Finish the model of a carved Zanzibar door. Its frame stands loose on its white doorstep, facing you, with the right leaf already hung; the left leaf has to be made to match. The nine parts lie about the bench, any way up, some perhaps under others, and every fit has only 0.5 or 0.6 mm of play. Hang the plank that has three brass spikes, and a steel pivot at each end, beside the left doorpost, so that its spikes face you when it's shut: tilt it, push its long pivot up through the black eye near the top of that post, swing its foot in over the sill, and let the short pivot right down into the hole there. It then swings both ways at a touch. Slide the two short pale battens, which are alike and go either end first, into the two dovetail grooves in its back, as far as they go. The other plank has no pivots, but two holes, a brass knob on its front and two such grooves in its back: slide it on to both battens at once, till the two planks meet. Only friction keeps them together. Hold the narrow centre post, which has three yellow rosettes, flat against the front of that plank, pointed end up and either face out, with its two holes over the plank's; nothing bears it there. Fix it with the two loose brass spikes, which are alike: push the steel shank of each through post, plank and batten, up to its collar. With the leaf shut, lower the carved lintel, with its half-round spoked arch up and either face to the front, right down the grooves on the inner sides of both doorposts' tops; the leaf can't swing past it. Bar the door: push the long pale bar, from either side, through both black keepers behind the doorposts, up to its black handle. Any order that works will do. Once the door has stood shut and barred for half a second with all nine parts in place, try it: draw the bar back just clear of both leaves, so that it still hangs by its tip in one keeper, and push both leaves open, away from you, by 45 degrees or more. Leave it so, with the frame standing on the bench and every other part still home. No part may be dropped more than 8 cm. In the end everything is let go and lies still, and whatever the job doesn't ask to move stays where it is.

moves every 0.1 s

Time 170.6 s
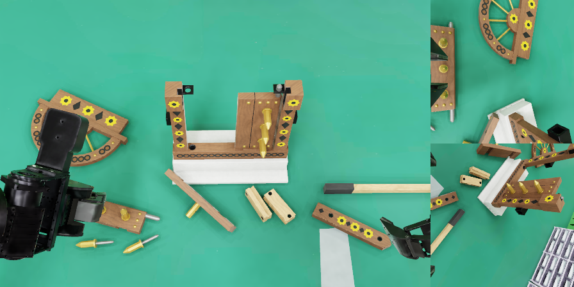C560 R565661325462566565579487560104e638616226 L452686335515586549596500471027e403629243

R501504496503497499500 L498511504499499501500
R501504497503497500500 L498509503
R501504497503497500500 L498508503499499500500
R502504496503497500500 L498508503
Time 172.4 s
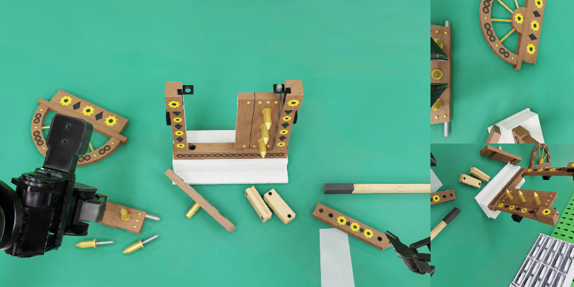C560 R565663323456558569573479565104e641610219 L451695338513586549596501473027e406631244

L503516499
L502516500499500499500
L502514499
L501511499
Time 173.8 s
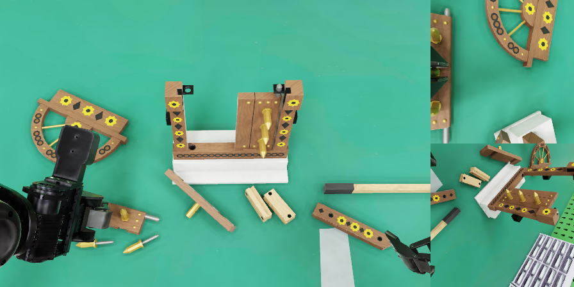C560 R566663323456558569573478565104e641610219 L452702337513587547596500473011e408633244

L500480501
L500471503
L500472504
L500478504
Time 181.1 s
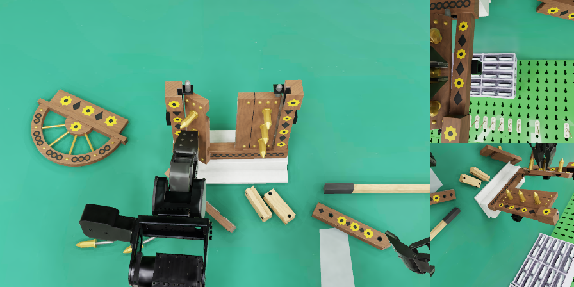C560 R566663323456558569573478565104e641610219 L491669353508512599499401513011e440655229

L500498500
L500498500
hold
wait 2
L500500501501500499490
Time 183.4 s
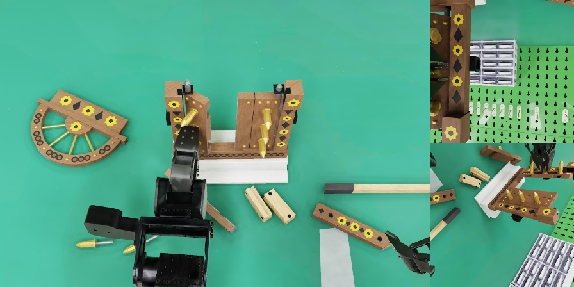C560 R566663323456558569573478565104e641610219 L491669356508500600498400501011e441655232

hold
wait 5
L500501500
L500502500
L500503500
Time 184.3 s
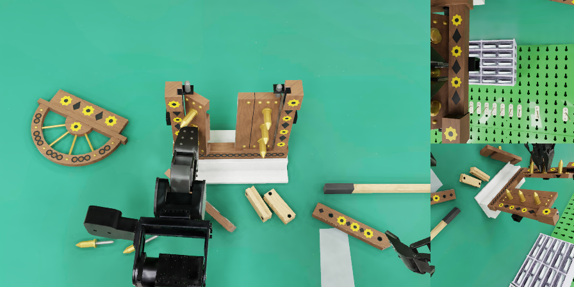C560 R566663323456558569573478565104e641610219 L491669356508500600499400500011e441655232

L500505500
L500505500
L500505500e496498505
L500504499e496498506
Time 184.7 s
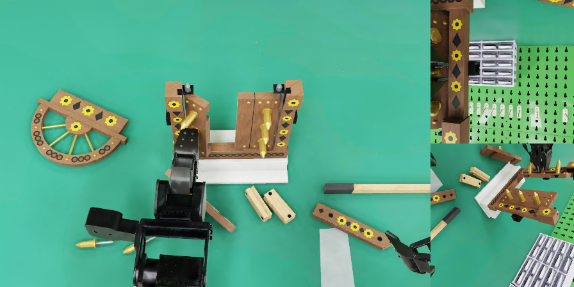C560 R566663323456558569573478565104e641610219 L491671356508500600499400500011e441655233

L500502500
hold
hold
hold
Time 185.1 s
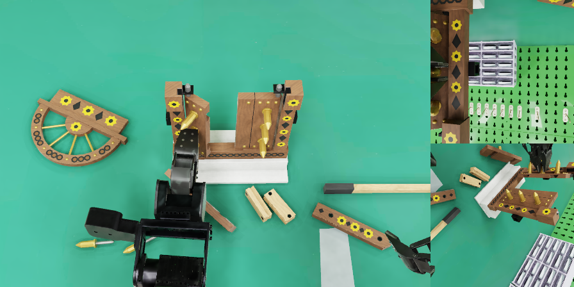C560 R566663323456558569573478565104e641611219 L491671356508500600499400500011e440655233

R494506503499500501460 L500503500
R487512505499501502460 L500504500
R478518508498502504460 L500503500500500500514
R473521511498502505460 L500501500500500500514
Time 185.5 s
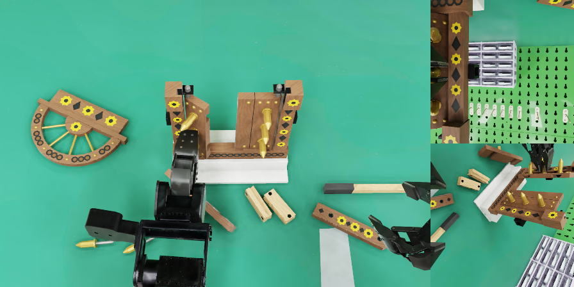C560 R560669325456558568575482564058e637619221 L491672356508499600499400499016e441655233

R476516510499501504464 L500501500500500500511
R476516509499501504476 L500501497
R475520511498502504490 L500501494
R472523510497502505500 L500501492e494499499
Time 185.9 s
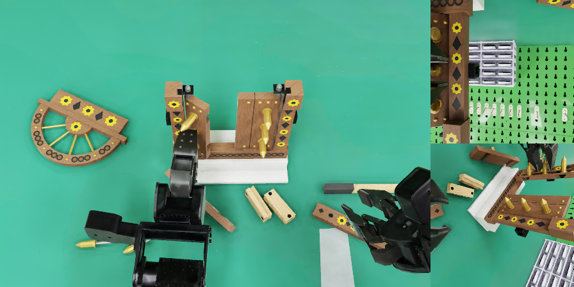C560 R551677328454558568577488562028e628631225 L490672355508499600499400499023e440655232

R472522511498502505500 L499502488e492499496
R472522511498502504500 L500500486
R471522511498502504500 L500501484
R471521511498502504500 L499502485499501501500
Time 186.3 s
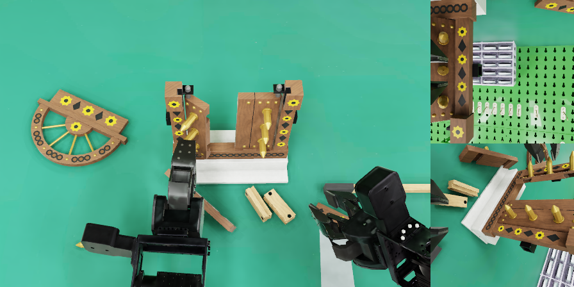C560 R542686332453557567579493561028e620639229 L490672350508499600499400499023e438655230

R471522511497502505500 L499501487499501502500
R477516508498501504500 L499500491
R483511506499501503500 L497501489499501506500
R485510506 L492500486498502511500
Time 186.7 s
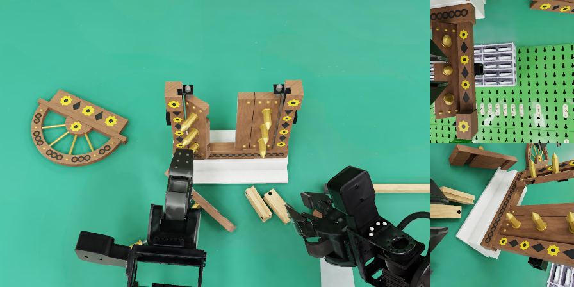C560 R533694335452557567581499559028e611644232 L488671345509501600507400500023e433653228

R489506504 L489499487496503514500
R494501502 L489498489496504517500
R498498502 L489496491497505518500
R498498501 L488497492497506518500
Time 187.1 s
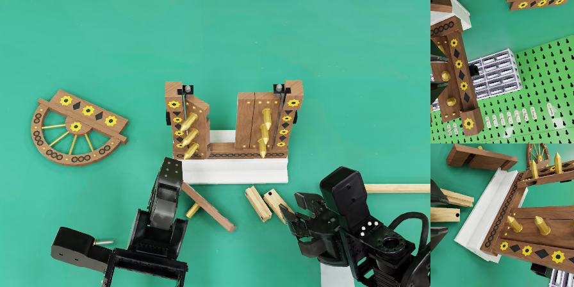C560 R531695336452557567581500558028e609645233 L483671341513510599531405505023e422648229

R498498501 L488497493497506518500
R498498501 L488496493498506518500
R498499501 L489496493498507518500
L487497492498507518500
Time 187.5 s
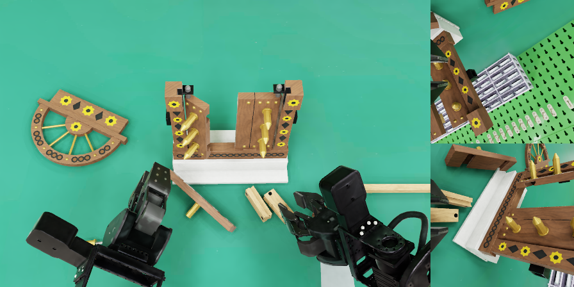C560 R531695336452557567581500559028e609645233 L478670338518518597556417505023e410640230

L487496492498508517500e473477498
L488496492498508517500
L485495494499507518500
L486495494499508518500
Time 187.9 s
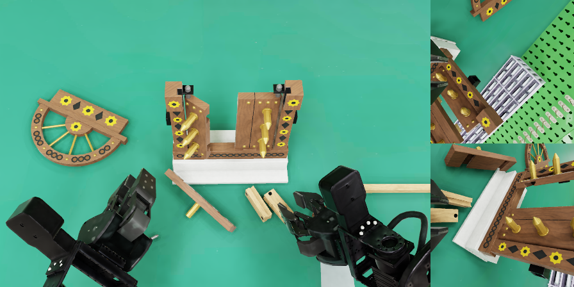C560 R531695336452557567581500559028e609645233 L473669335523527594575434500023e400630230

L487495493499509517500
L487495493499509517500
L487496493500509517500
L487495493500510516500
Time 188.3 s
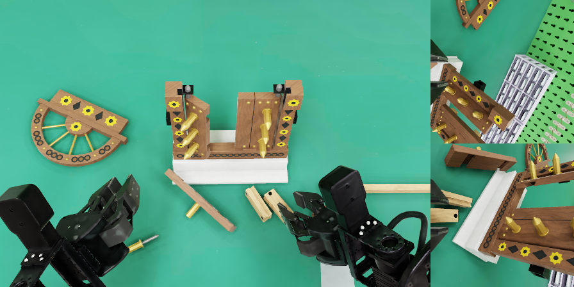C560 R531695336452557567581500559028e609645233 L468668332528535590588454490023e392618230

L487496492500511516500
L486495493500510516500
L486495493501511516500
L487494494501511516500
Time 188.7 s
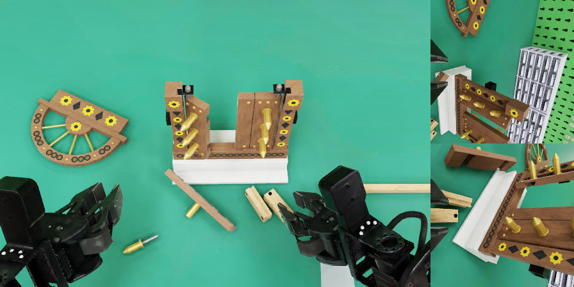C560 R531695336452557567581500559028e609645233 L462667329533542584594476475023e386605229

L486495494501511516500
L487493494502512515500
L486494494502512515500
L486494494502512515500
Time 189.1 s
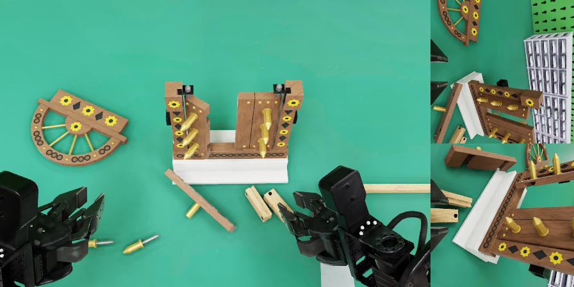C560 R531695336452557567581500559028e609645233 L457666325538549579591497458023e383595227

L487495495502512514500
L489495496502510512500
L492496497501507508500
L494496497501507506500
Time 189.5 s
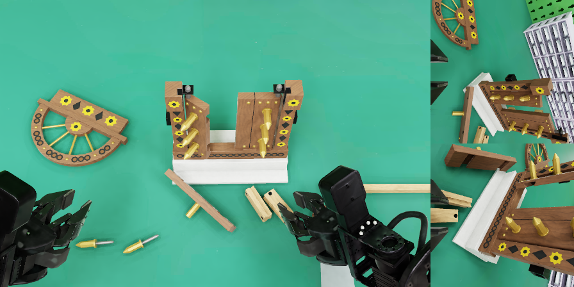C560 R531695336452557567581500559028e609645233 L453664323541554574584511446023e382589225

L494497497501507506500
L493497498501506507500
L494498498501505506500
L496497499502504504500
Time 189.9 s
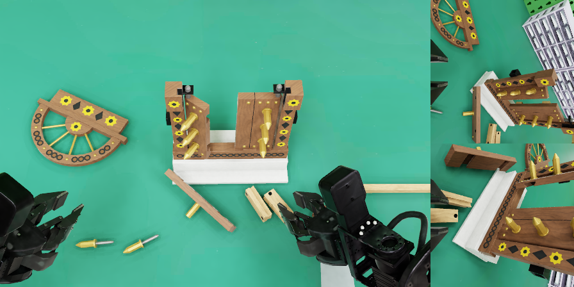C560 R531695336452557567581500559028e609645233 L451664322542556571578519440023e382586224

L496498498501505504500
L497499498500503503500
L498499501
hold
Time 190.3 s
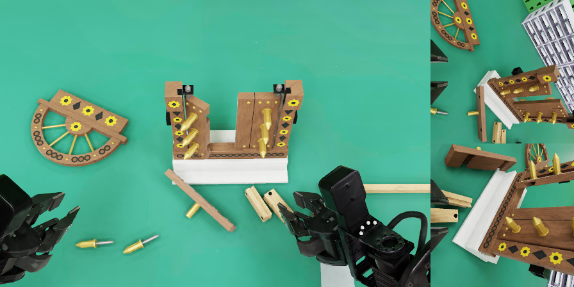C560 R531695336452557567581500559028e609646233 L450664322542558570575521437023e382584224

hold
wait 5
R500504501
R499508501
R498514501
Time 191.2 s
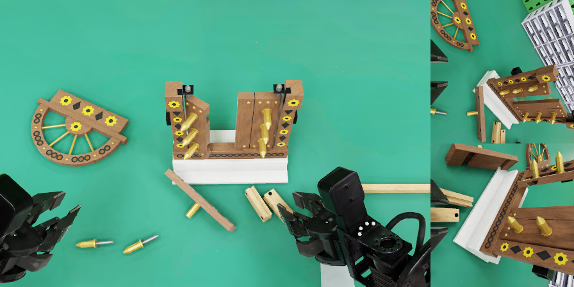C560 R531697336452557567581499559028e608646233 L450663322542558570575521437023e382585224

R497517502
R498517502
R498515502499500501500
R499511502
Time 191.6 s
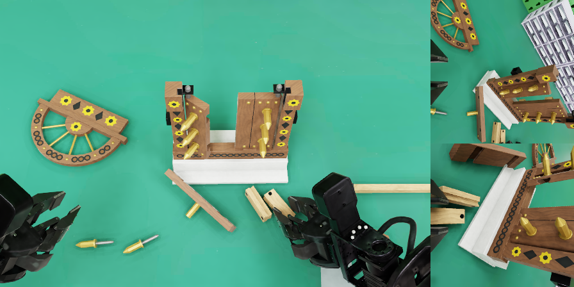C560 R530703337451557567581500559028e606647234 L450663322542558570575521437023e382585224

R500508501
R500503500500500500472
R500501500500500499472
R500500500500500499480
